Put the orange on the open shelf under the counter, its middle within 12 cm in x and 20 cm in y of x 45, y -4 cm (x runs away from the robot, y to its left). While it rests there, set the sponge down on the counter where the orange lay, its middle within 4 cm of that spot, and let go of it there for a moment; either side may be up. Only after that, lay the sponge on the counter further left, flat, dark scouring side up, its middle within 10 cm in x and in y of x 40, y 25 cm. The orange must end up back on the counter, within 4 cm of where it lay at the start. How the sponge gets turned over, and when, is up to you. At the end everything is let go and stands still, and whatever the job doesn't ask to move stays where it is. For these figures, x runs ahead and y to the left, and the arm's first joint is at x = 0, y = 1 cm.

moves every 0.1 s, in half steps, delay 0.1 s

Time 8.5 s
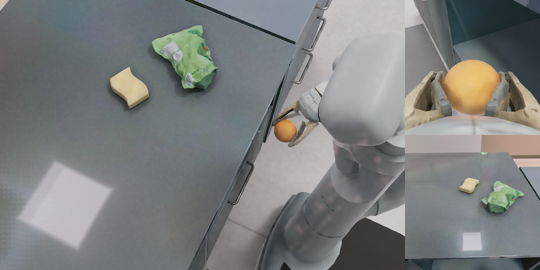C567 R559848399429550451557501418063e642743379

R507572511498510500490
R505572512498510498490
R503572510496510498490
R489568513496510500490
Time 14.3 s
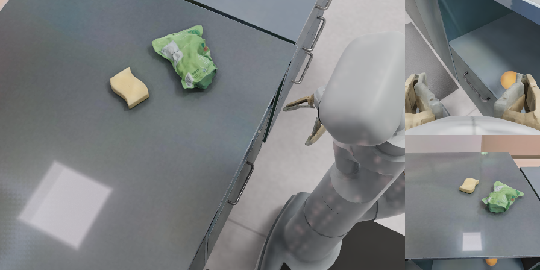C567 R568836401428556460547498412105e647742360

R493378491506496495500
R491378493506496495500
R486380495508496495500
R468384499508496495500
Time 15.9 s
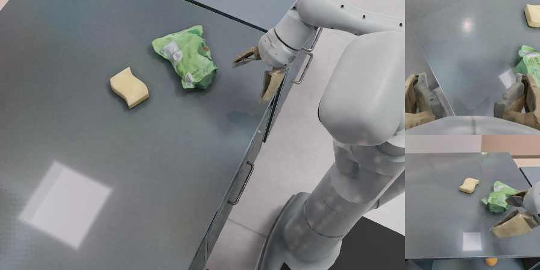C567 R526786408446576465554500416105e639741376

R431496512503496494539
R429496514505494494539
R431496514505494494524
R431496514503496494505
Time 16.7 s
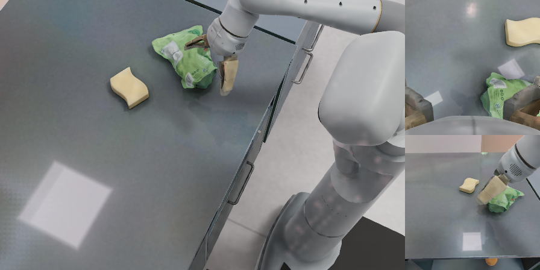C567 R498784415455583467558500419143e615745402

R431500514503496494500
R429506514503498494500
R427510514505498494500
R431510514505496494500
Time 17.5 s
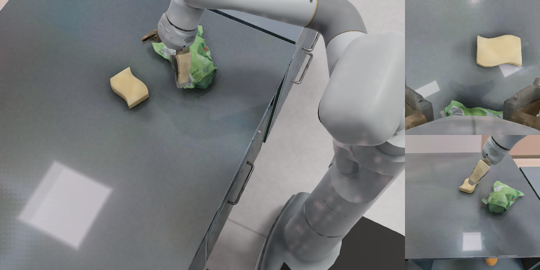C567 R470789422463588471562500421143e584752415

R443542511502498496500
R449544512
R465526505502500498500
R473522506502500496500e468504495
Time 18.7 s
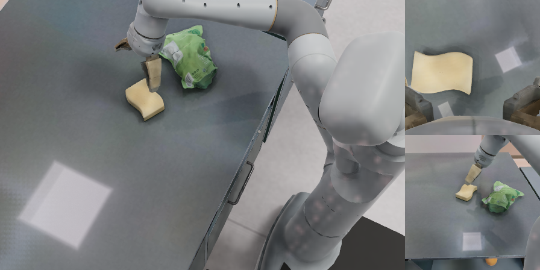C567 R453803426468591473563500422143e564758418

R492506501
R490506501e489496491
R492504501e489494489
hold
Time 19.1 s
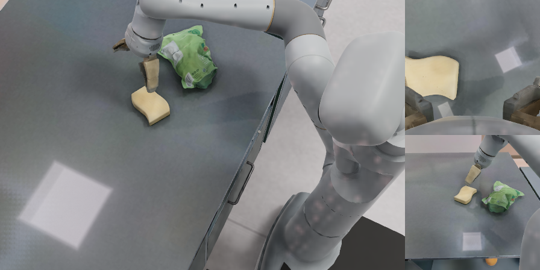C567 R451805426468591473563499422143e562758417

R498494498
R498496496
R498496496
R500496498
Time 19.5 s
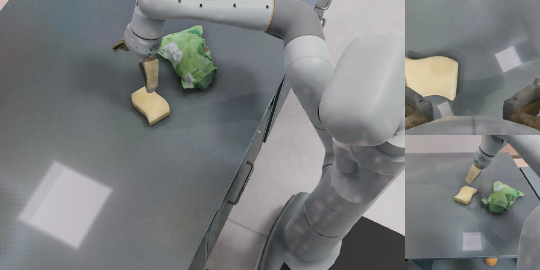C567 R451805426468591473563500422143e562758417

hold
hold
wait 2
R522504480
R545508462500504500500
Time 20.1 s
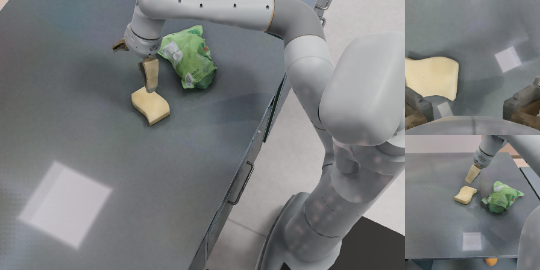C567 R451804426468591473563500422143e562758416

R540502473
R540500473502504500500
R545510462
R554508457500504500500
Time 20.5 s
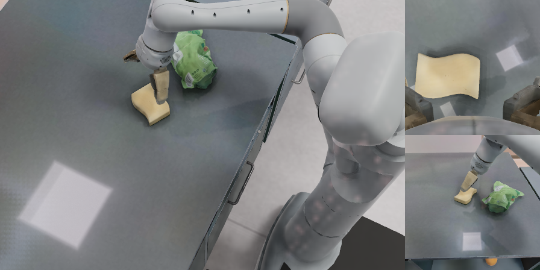C567 R459807417467591474561499421143e573753414

R529530466
R506550474
R496552482
R493540491
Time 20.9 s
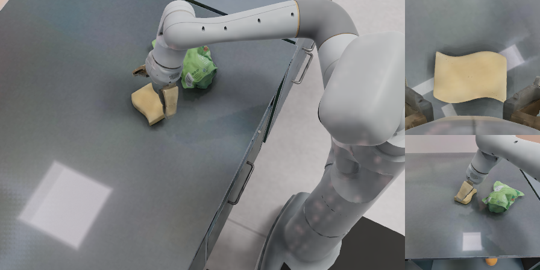C567 R463813410467591475560500420143e580750412

R492528497
R496520500
R498510500500500500460
R500506502500500500460
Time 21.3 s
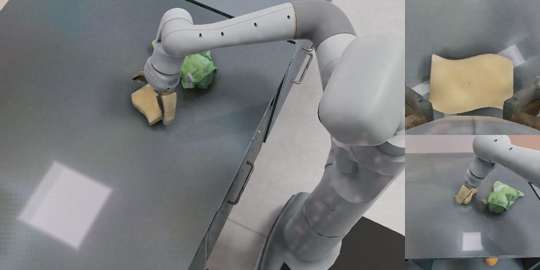C567 R462818409467591475560500420136e579751413

R500504504502502500460
R500504504502502500460
R502502500500500500460
R500500500500500500460
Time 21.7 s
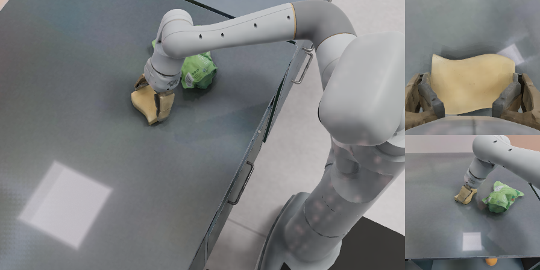C567 R462818409466591475559500419096e579751413

R500500502500500500460
R500502502500500500460
R500484502
R500466502
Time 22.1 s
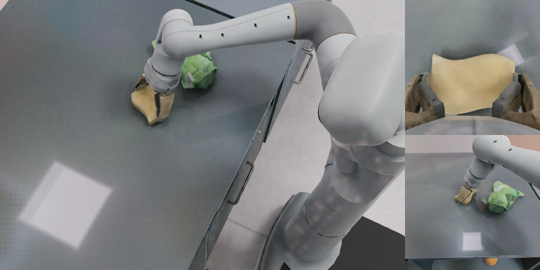C567 R462818409467591475559500420096e579751413

R498450500
R498442496
R498440496
R496440498
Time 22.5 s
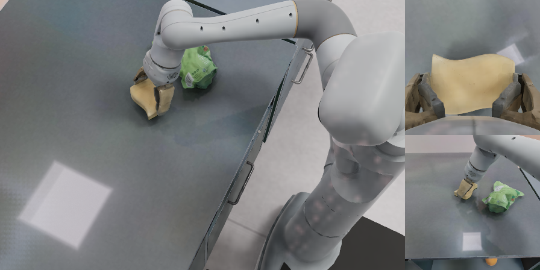C567 R463808410467591475559500420096e579750412

R496464498
R498488496
hold
hold
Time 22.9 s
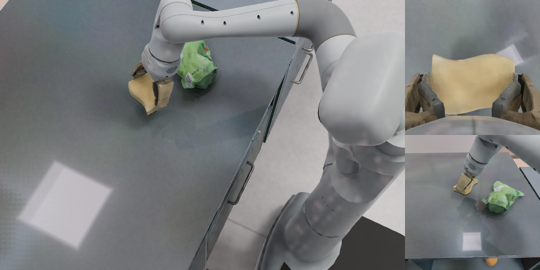C567 R462803410466591475559500420096e579749411

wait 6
R525500486
R553500472500496500490
R548494480
R548494480
R559500471500498500490
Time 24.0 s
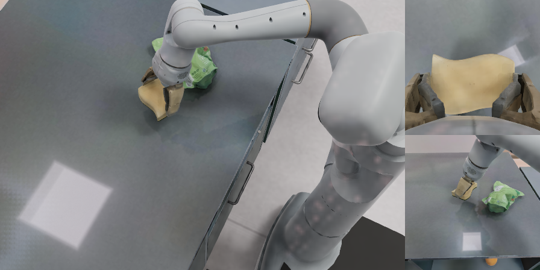C567 R470803405467591474561500421096e587747409

R565496471500496500490
R563498471
R565500469502496500490
R565498469
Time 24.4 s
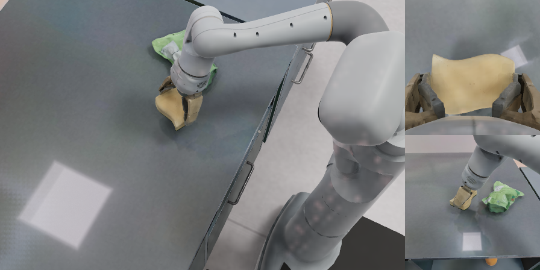C567 R483803398468591473563499422096e599745405

R565498469500498500490
R565500469500496500490
R565502471
R563504469502496502490
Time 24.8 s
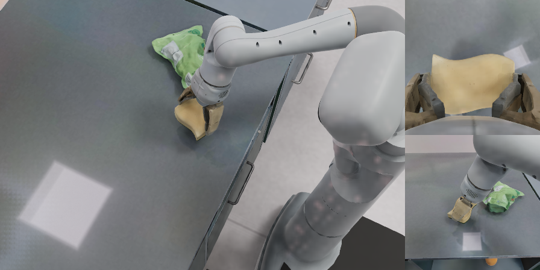C567 R496803391469591472565499424096e611743399

R565508469
R563508471502498500490
R550522478
R533532485500498500490
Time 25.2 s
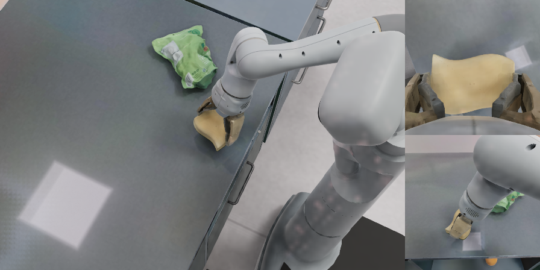C567 R509806384469591472566499425096e623742392

R527534490
R514518495
R508516499
R504520498
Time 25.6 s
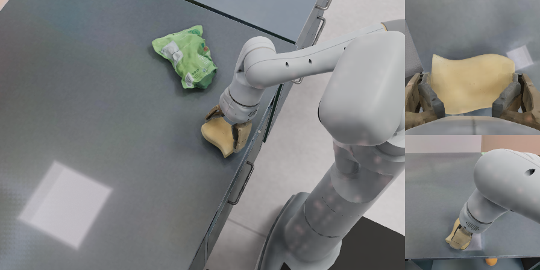C567 R513811382470591472567499426096e627742389

R506522501
R504516500
R504514500
R502512500
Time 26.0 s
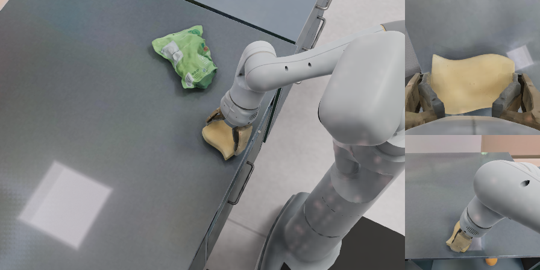C567 R513815382470591472567499426096e627742388

R502510500
R502510500
R504510500
R504508500
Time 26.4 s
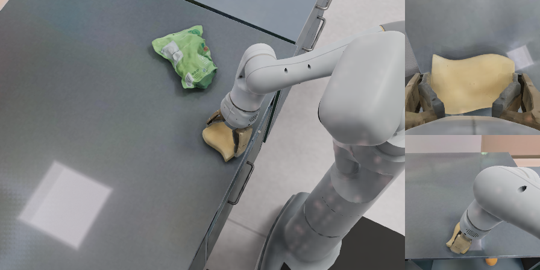C567 R514817382470591472567499426095e627742388

R502504502500498500540
R502502502500498500540
R502502502500500500535
R500502502500500500515
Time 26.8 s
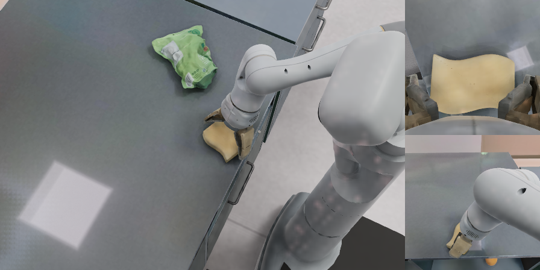C567 R514818382470591471567499426129e628742388

hold
hold
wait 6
R502498502491500511500
R502496504480502524500
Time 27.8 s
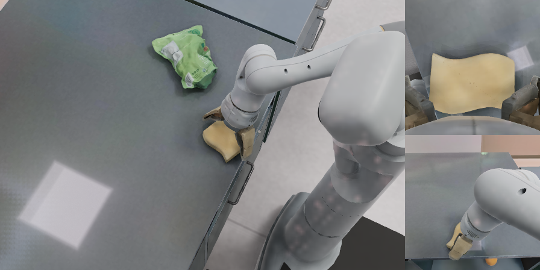C567 R514818381468590470568500427137e628742387

R507498511476504526500
R507498509474504526500
R507498509473504528500
R507500509475504528500
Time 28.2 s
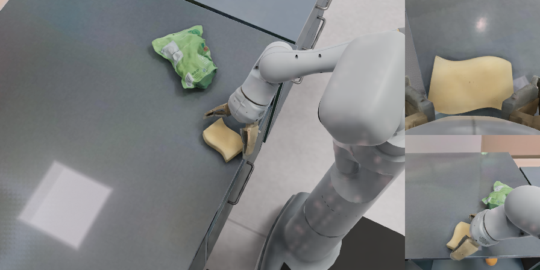C567 R514816382451574454568500427137e634742383

R505502506474504526500
R503504506474502526500
R503508506474502526500
R502508504472502526500
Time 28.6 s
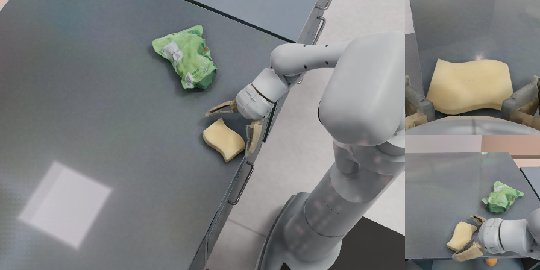C567 R514815383436551443567501426137e634742383

R502510500472500524500
R502510500472500524500
R504510500483500513460
R504510502494502501460
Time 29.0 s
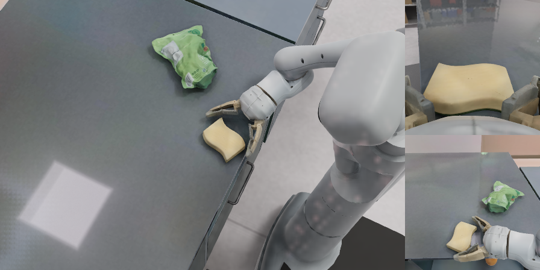C567 R514816383429528435567500426130e630742388

R500500500500500500460
R500502498500500500460
R500500498500500500460
R500500498500500500460
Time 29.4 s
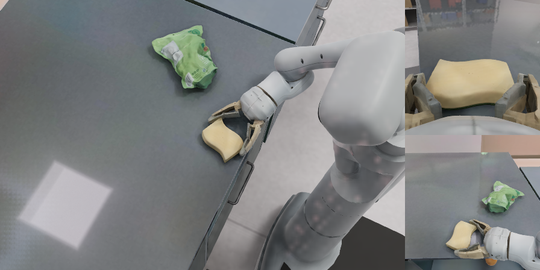C567 R514817383428526435567500426108e629742389

R500482500
R500464500
R500442498
R500432498
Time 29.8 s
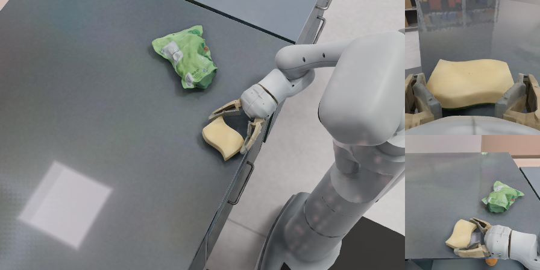C567 R515812383428527435567499426108e631742387

R498428498495500508490
R498428498491500513490
R500458500493500507490
R500486502
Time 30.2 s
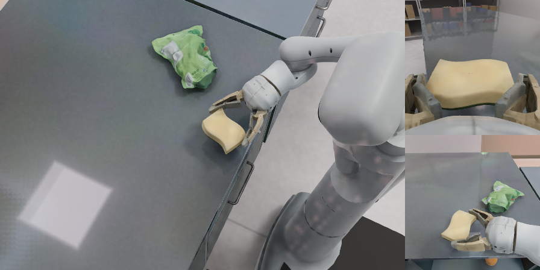C567 R514799383428521434567499426108e635742383

hold
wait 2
R500498500466510471490
R500498500431518438490
R500498498422520431490
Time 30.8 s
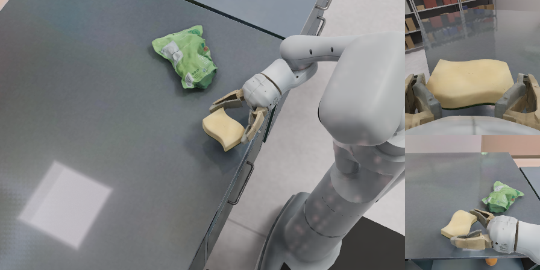C567 R514798383427520434561473425108e635742382

R500500498424520431490
R502500498424520431490
R500500498424518431490
R500498498424520431490
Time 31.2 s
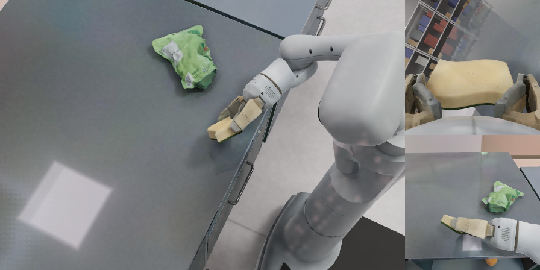C567 R514798383427519434517412455108e635742383

R500500498424520431490
R500500498424520431490
R500500498424520431490
R500498498424520431490
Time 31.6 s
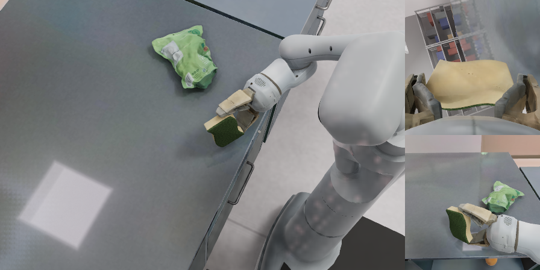C567 R514799384427519434463408515108e634742383

R500498498424520431490
R486500479451510458490
R474502458481502484490
R465502443485498489490
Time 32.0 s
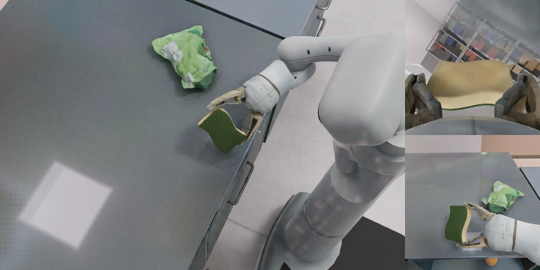C567 R512799381427518434437445554108e634742384

R463502437483498488490
R463504437483498486490
R463504439483496486490
R461504438483496486490
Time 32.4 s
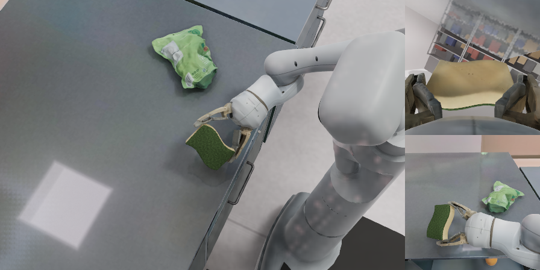C567 R505799369429517431432458560108e630742386

R461504438483498486490
R461502436483498486490
R461502436483496484490
R463502437485496485490
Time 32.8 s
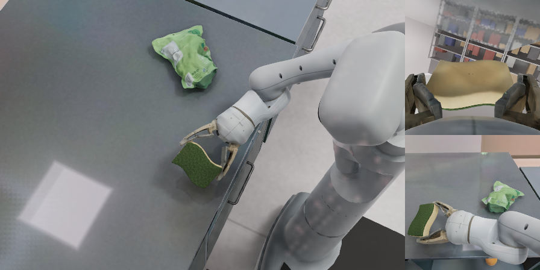C567 R497800357432515429428473563108e624742390

R463504439485498487490
R461504436483498486490
R461506436483496484490
R472530451487496485490
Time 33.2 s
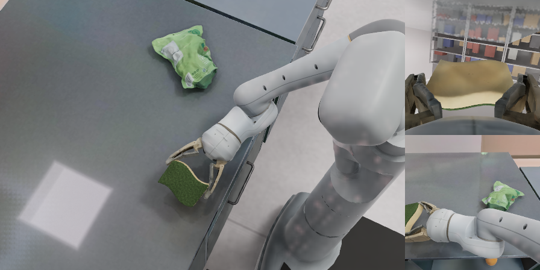C567 R488800345434514426425488565108e615743395

R481548468493498487490
R488552479495500488490
R492542481495500492490
R495526488496498496490
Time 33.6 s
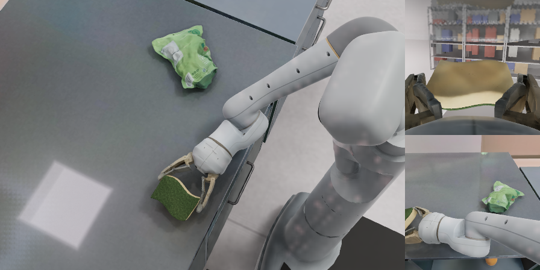C567 R484808338436515425424498565108e607744400

R500524498501500494490
R502524502505500494490
R504522502505500494490
R502518502504500496490
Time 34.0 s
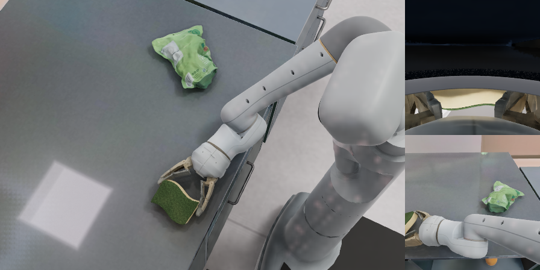C567 R484813338436518425424500565107e604745402

R502516500504500496490
R502512500
R504512500502500498490
R502512500502500496490
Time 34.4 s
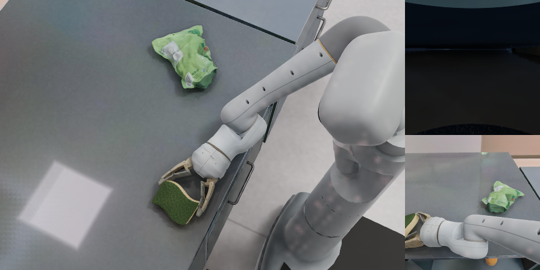C567 R485815338437521426424500565107e603745402

R502512500
R502508500502498498490
R502506500502500500538
R500504498502500500538
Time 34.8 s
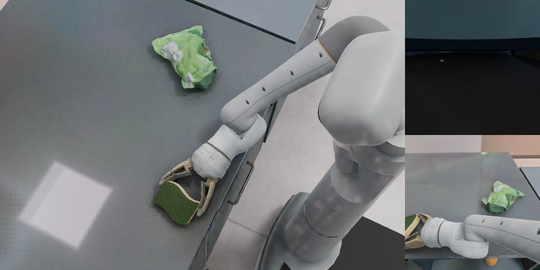C567 R485817339437523426424501565111e603745402

R502504500500500498530
R500502500500500500510
hold
hold
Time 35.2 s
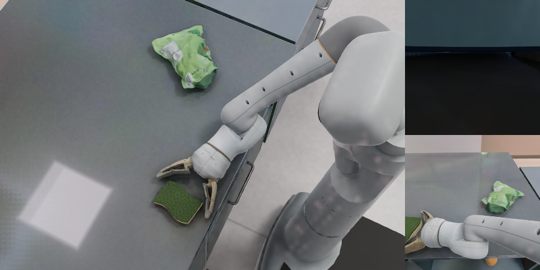C567 R485817338437523426424500565144e603745402

hold
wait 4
R513484513
R524470528
R542452546
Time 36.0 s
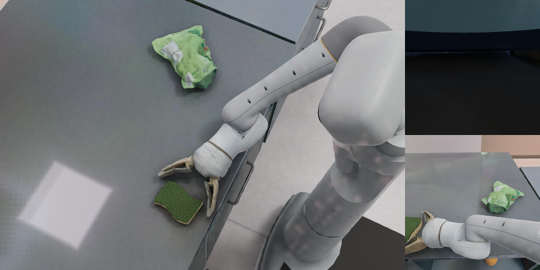C567 R487816340437523425424501565144e606744400

R559444555
R564460552
R561480541504504502500
R561488535
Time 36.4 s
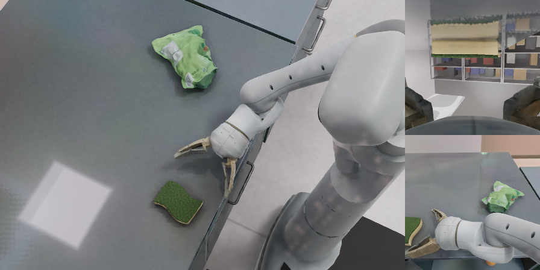C567 R498808350437523426424501565144e621742391

R563490534502502500461
R563494536502504500461
R561496533502504500476
R561494533502502500495
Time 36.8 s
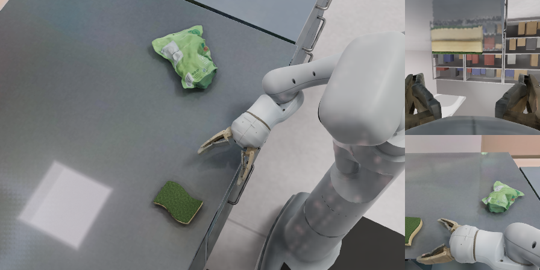C567 R511807357436524427425501566108e632741383

R563494534
R561496533500504500500
R561496533
R563496534
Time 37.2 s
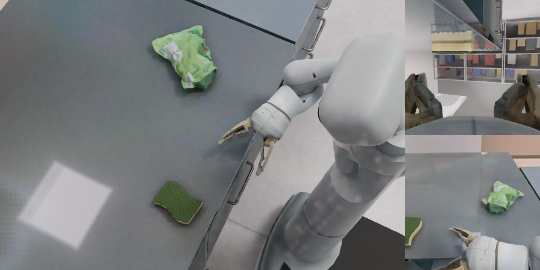C567 R525806364435524427425501567106e641742375

R563496534502504500500
R563496534
R563496534
R561498533500504500500
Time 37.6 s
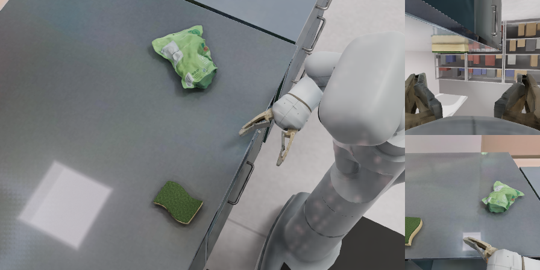C567 R538805370435524428426501568106e647743368

R559508535
R557516537502506500500
R555520537502506500500
R549534536500508500500
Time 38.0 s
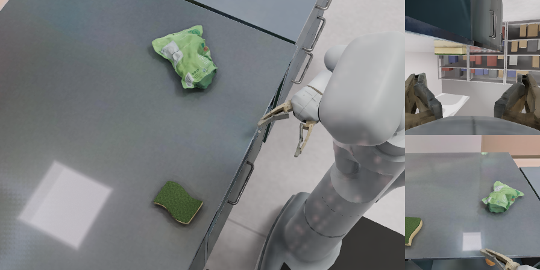C567 R550808377433525430428500570106e650743364

R539546536500510500500
R537550533498508500500
R527556530498508500500
R520564528498510498500
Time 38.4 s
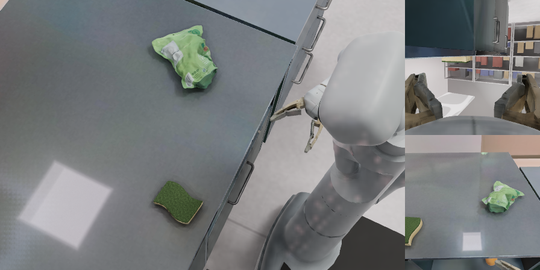C567 R559817384428524434432499574106e649743366

R516564527498510498500
R514564525500510498500
R512566525498510498500
R512566525498510498500
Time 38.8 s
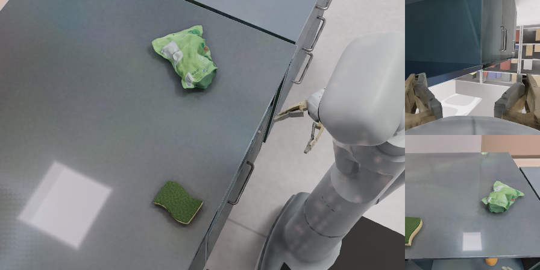C567 R561828389425525439437499578106e644742374

R512568525498510498500
R512568523498510498500
R512568523496510498500
R512568525498510498500
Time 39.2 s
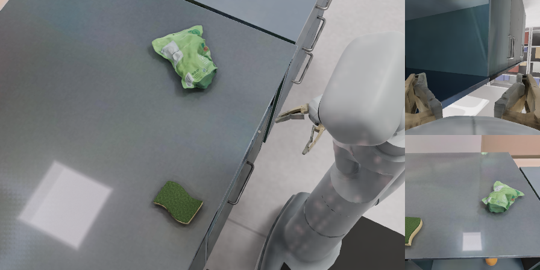C567 R564844395420525445443499582106e634743390

R510570525498510498500
R510568525496510498500
R502568528496510498500e479544580
R495568530498510498500e485548577
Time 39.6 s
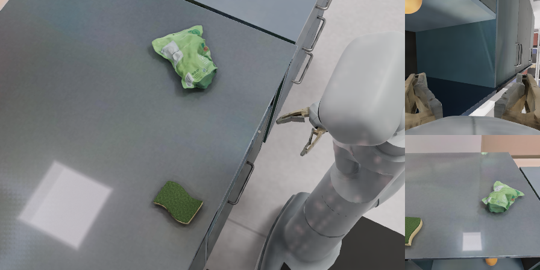C567 R566858400417525451449500586106e627749406

R494564528500510500500
R479560530498510500500
R469556531498510500500
R465554531498508500500
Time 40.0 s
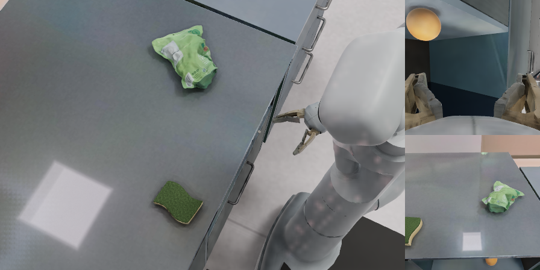C567 R563870406413526457455500590106e623759420

R457546530498508500526
R447538530500508500526
R445534527500508500513
R442532525500506500500
